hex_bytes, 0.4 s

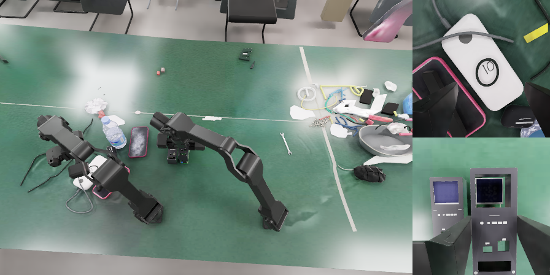R -89 828 428, 2 97 25, 100 0 -6, 37. L -478 809 345, -13 99 -5, -39 0 92, 63. Camera 921, 1 87 49, 100 -1 0

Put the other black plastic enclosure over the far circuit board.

7E280485C800800800A25800800800800800800468
